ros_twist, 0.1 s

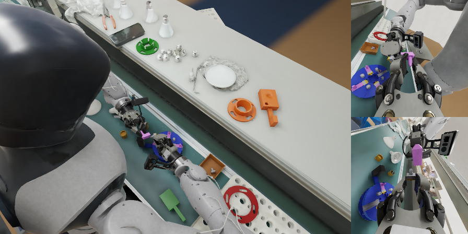R 297 -5 238, 12 99 -5, 53 -2 85, 21. L 259 41 279, -22 -97 -4, -89 18 42, 10. Camera 64 -334 1065, 38 35 -85, 68 -74 0

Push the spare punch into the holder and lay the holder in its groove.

right_twist: {linear: {x: 0.024, y: 0.002, z: 0.019}, angular: {x: 0.14, y: -0.07, z: 0.05}}
right_gripper: {position: 0.000}
left_twist: {linear: {x: -0.006, y: -0.015, z: -0.004}, angular: {x: -0.03, y: 0.19, z: 0.04}}
left_gripper: {position: 0.000}
